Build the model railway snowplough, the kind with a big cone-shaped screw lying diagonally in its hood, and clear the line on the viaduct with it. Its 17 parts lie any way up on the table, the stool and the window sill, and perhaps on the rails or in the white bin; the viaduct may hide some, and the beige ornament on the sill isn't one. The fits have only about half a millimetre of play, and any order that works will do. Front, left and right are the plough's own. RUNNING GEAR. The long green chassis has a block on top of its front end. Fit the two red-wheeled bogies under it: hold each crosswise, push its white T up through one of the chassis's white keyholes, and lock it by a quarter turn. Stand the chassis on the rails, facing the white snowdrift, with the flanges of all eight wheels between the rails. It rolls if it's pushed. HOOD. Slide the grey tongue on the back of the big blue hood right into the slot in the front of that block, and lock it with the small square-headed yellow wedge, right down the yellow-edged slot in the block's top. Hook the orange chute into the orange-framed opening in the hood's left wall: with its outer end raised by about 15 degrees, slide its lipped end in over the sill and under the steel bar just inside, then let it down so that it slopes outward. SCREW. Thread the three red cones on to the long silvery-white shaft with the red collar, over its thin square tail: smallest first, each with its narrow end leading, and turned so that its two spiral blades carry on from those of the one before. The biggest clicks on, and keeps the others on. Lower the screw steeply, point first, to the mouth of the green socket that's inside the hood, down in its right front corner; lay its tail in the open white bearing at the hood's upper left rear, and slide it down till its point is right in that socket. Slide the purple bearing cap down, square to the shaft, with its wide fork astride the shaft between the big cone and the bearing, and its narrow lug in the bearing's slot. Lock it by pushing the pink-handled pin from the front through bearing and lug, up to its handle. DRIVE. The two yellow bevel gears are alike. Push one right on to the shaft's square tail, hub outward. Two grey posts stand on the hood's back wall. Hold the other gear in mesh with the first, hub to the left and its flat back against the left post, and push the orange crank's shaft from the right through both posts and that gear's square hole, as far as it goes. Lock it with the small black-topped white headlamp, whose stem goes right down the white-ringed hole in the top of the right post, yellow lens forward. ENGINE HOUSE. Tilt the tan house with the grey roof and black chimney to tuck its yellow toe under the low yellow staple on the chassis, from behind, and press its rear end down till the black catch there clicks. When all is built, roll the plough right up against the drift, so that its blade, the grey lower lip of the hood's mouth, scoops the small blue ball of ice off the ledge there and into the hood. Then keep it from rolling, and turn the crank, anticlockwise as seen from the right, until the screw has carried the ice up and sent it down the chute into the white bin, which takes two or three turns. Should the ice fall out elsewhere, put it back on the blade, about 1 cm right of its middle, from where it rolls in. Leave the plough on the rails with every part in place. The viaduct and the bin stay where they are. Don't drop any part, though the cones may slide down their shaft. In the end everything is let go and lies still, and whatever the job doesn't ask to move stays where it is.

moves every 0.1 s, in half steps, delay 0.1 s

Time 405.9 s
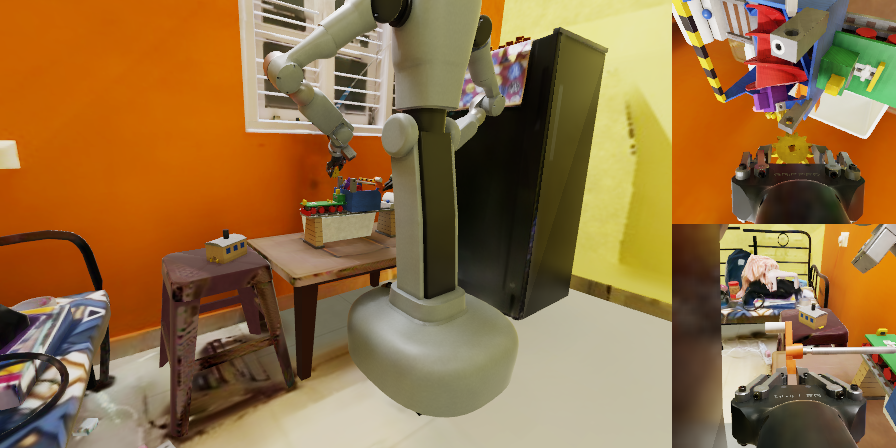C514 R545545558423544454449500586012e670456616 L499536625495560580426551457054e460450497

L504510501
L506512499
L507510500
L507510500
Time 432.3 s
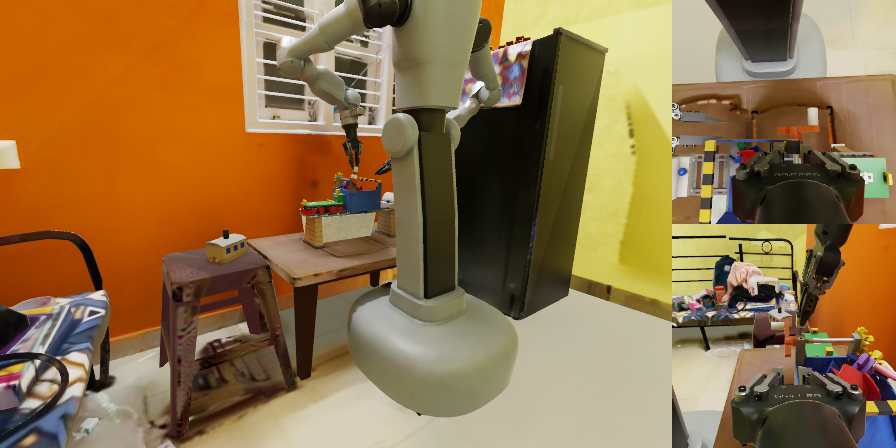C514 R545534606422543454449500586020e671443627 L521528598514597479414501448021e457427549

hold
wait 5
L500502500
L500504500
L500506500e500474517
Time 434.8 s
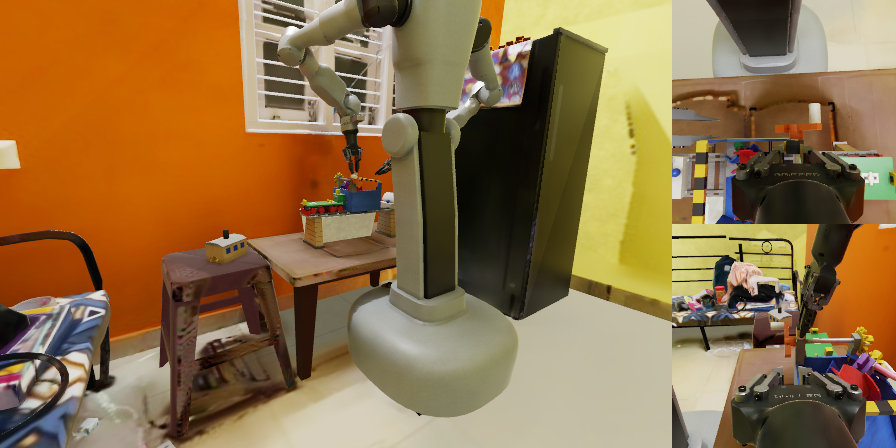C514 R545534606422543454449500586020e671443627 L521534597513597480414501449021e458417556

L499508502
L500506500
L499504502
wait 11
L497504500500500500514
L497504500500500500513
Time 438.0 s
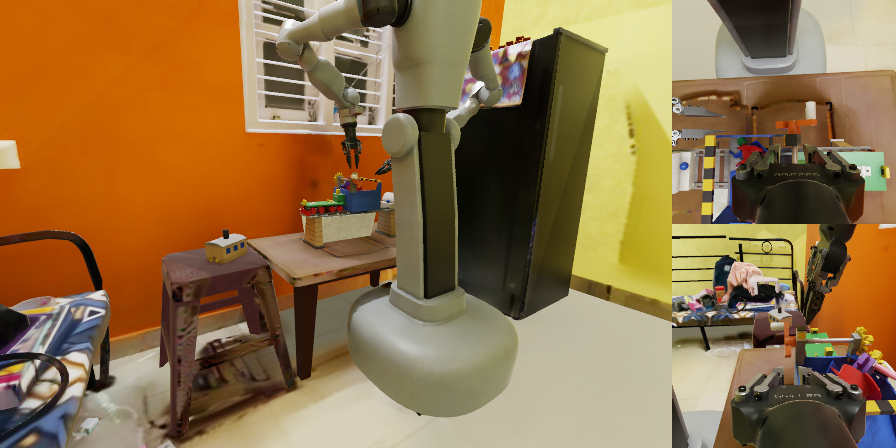C514 R545534606422543454449500586020e671443627 L520526599513597480414501449031e457412556

L500494503
hold
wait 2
L496500502e502498501
L485504507503502502500e498496499
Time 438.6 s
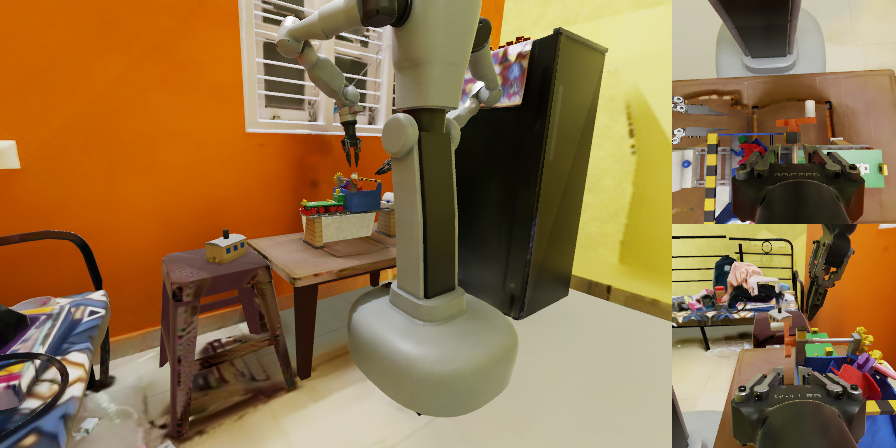C514 R545534606422543454449500586020e671443627 L520524600513597480414501449031e457409557

L470510515508502506500e495492494
L453514521513504507500e489488487
L439518523516504509500e487484481
L427518527517506510500e485480480
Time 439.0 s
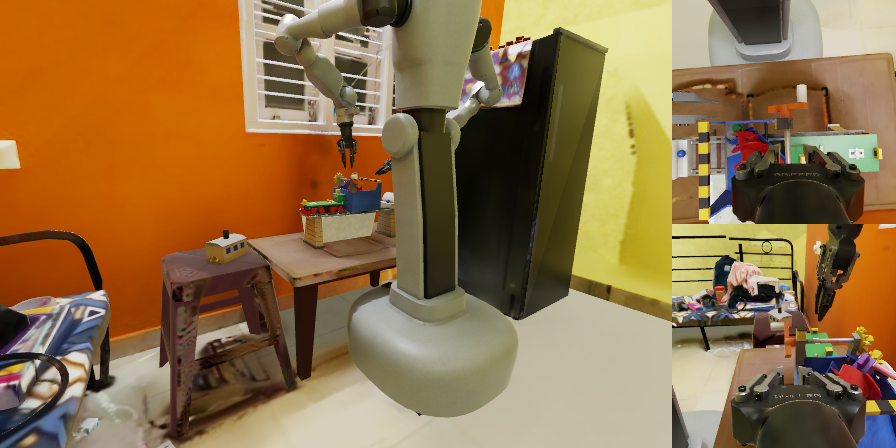C514 R545534606422543454449500586020e671443627 L512527604509599487413501452031e456408555

L420518529519510511500e483478476
L411516528521512512500e482476470
L409514521521516512500e480474466
L405510516521518512500e480472463
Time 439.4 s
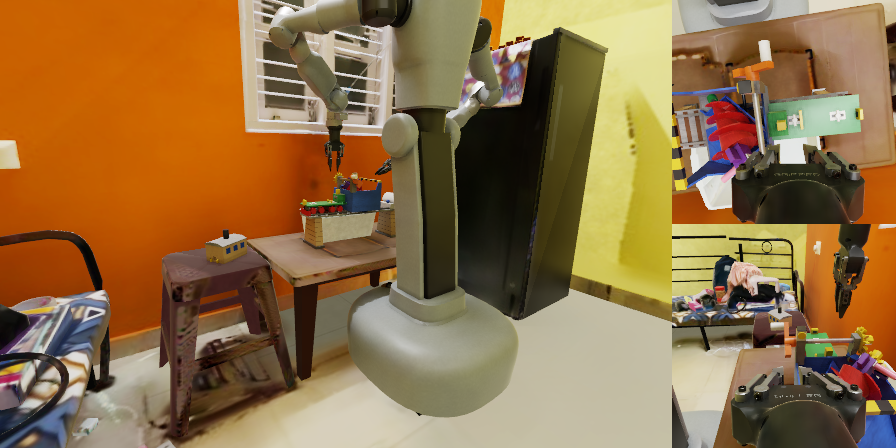C514 R545534606422543454449500586020e671443627 L495530610500600502409500459031e453403550

L407508510519522511500e482470460
L410506499515524510500e481470457
L416504487513526509500e483472456
L423504477510530510500e482472453
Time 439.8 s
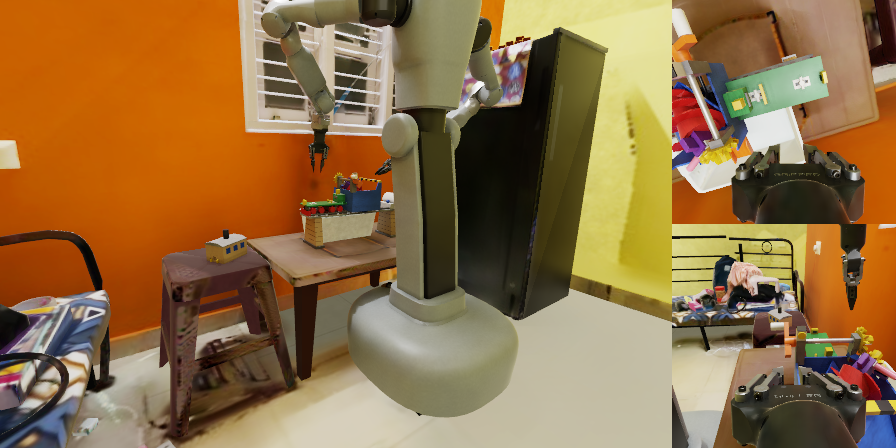C514 R545534606422543454449500586020e671443627 L476532612493598516403497476031e449397542

L430506460504530508500e485474452
L441508448501532506500e486474451
L445510436498532503500e488476447
L455512421494532501500e490478449
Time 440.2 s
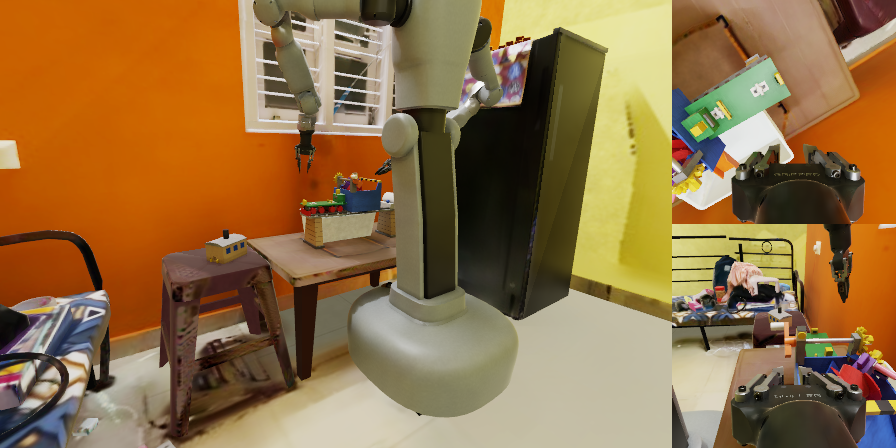C514 R545534606422543454449500586020e671443627 L462533604493597522400492500031e446392532

L462512412492530501500e493480448
L469516402487530501500e493484451
L477516395484530498500e495486452
L480516390484526498500e496488453
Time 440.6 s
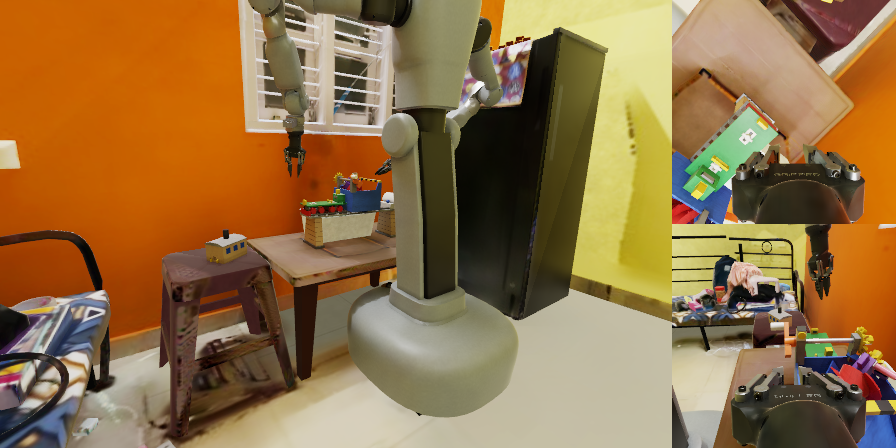C514 R545534606422543454449500586020e671443627 L455536585497599516403493525032e444388521

L486514389482524497500e498490454
L492514391481522496500e499492457
L492510398482520497500e500494463
L495508403483518496500e500494466
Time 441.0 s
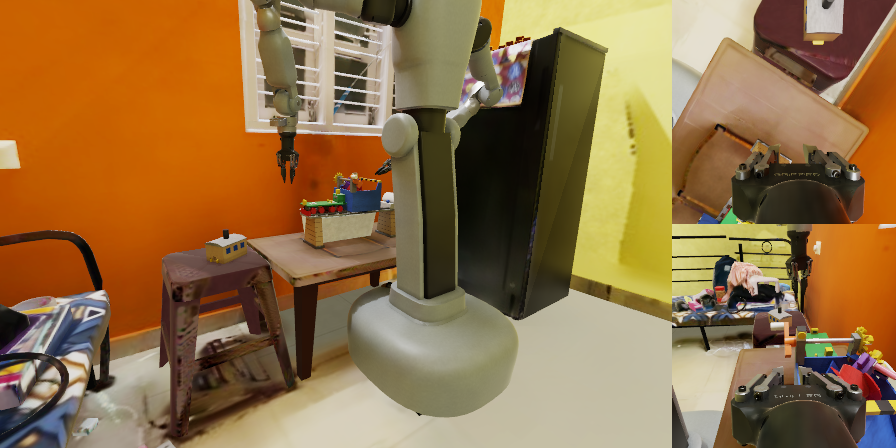C514 R545534606422543454449500586020e671443627 L452539563500600503410499543032e444386512

L499508411483514496500e500496468
L499506426487512498500e501498474
L502502442490510497500e501498478
L503502458492506497500e502498484
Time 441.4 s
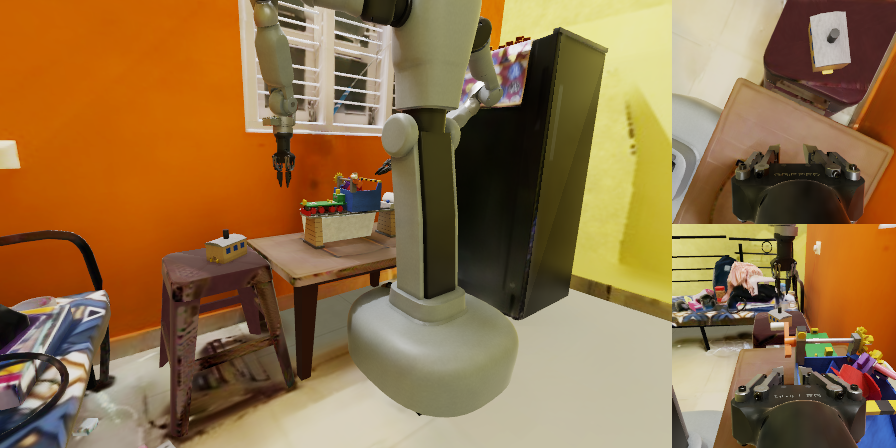C514 R545534606422543454449500586020e671443627 L451541545502600492415506552032e444385506

L500500476e501500491
L500500490e501500496
hold
hold
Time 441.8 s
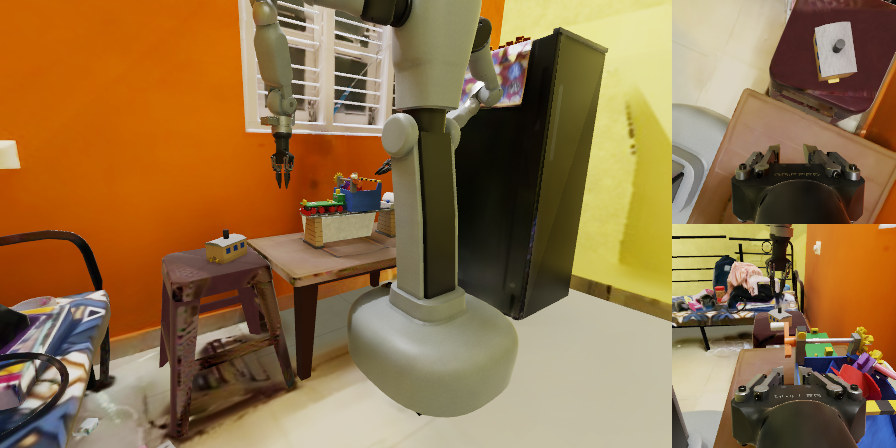C514 R545534606422543454449500586020e671443627 L451541541503599489416508553032e444385505

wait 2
L496506499e499502504
L474520491500504503500e498506513
L443538479503508507500e497512522
L416554467503510510500e496520529
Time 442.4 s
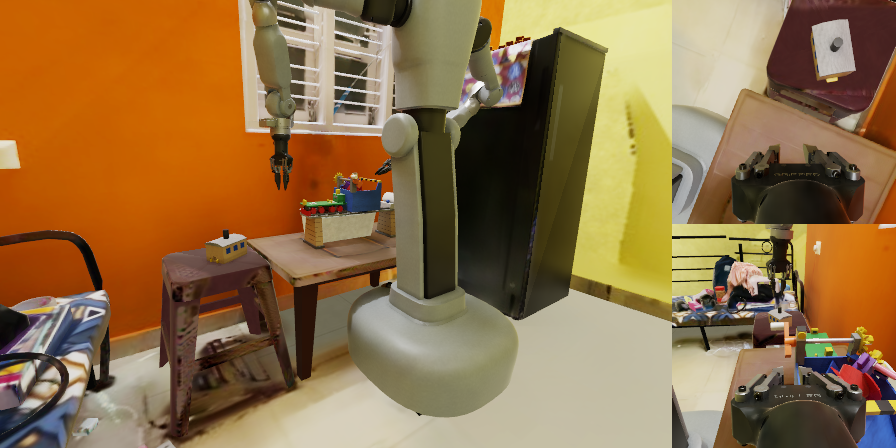C514 R545534606422543454449500586020e671443627 L448543540502600491417507556032e444386506

L396562453502514511500e496528537
L382564445503520512500e498534540
L376560439505524511500e499542543
L379554436503528510500e500548542
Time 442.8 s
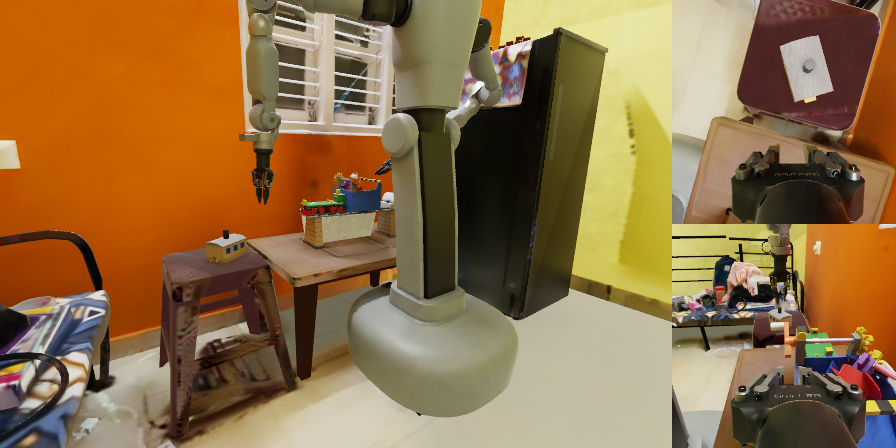C514 R545534606422543454449500586020e671443627 L430556532496600495425500566032e443392514

L386546439503532507500e503554541
L402536445500536503500e505556541
L417528451500536500500e507556535
L438520463501534496500e509556529
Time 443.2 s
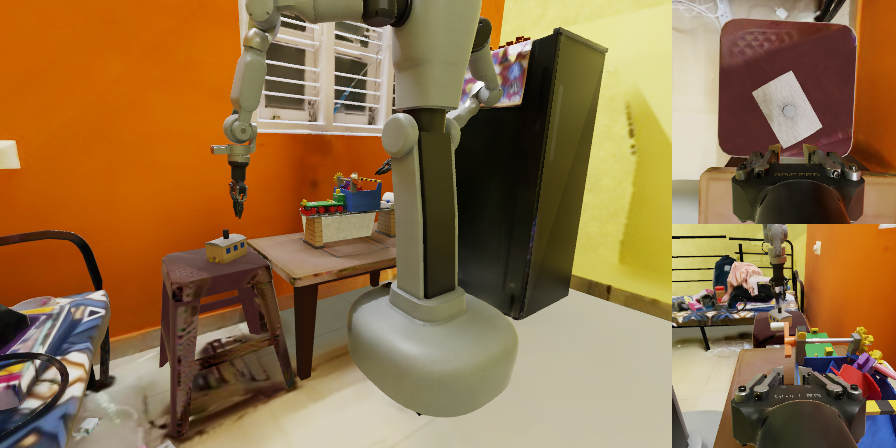C514 R545534606422543454449500586020e671443627 L411566520494600499443497582032e444403522

L453514469497532493500e510550524
L466510478497528493500e510544520
L478508489499520494500e508534513
L486504492500512497500e504520508
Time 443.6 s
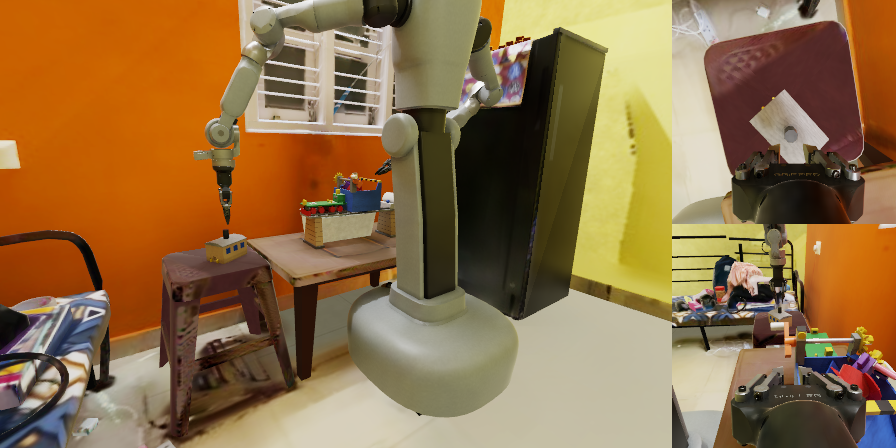C514 R545534606422543454449500586020e671443627 L405569514501600499461501592032e445412526

L490502500e502508504
L496500502
hold
L498500503
